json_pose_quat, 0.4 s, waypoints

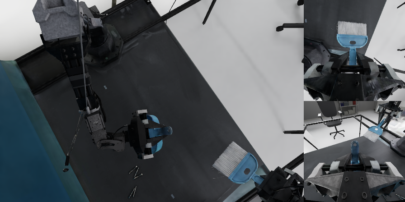R -28 25 179, -84 37 -39, 40 92 0, 22. L -216 338 153, 0 -27 -96, -95 -30 8, 24. Camera 11 9 792, -10 -15 -98, -85 53 0
{"right": {"position": [-0.028, 0.025, 0.179], "rotation": [0.539, -0.172, -0.817, -0.111], "gripper": 0.022}, "left": {"position": [-0.216, 0.338, 0.153], "rotation": [0.107, 0.801, -0.583, 0.081], "gripper": 0.024}}

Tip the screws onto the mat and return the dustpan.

{"right": {"position": [-0.059, -0.020, 0.164], "rotation": [0.507, -0.118, -0.852, -0.062], "gripper": 0.000}, "left": {"rotation": [0.108, 0.801, -0.583, 0.080], "gripper": 0.000}}
